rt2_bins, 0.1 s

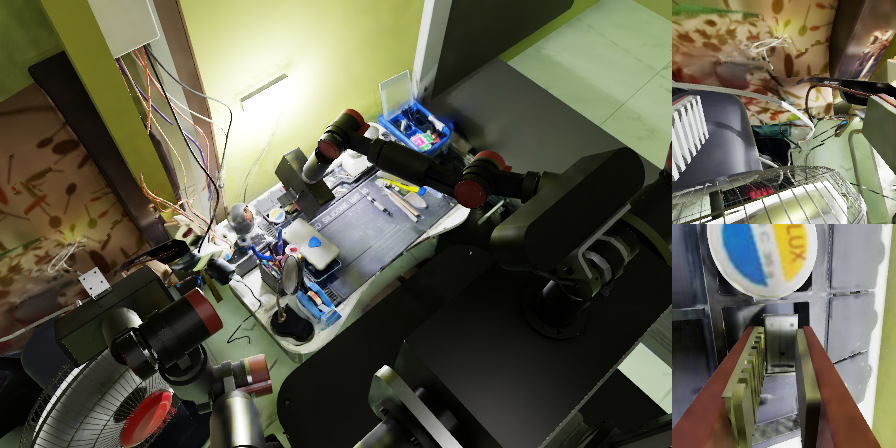R 594 -47 28, 34 16 -93, 94 -1 34, 13. L 458 380 346, 74 3 -67, 2 -100 -3, 70. Camera -14 318 1073, 40 -34 -85, -64 -77 0

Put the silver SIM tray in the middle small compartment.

0 128 128 127 128 128 127 221 128 128 128 128 128 128 0
